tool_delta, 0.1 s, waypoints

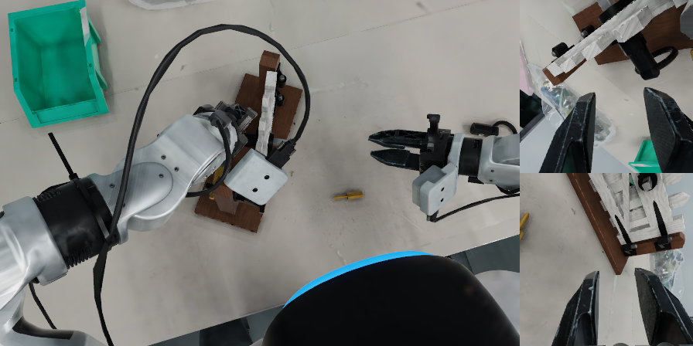R 164 585 209, -88 40 26, -24 -84 49, 25. L -35 522 216, 18 84 50, -64 49 -59, 32. Camera 675, 0 96 28, 100 0 0

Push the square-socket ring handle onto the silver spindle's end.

R480491476510486518505 L502500500514492524500
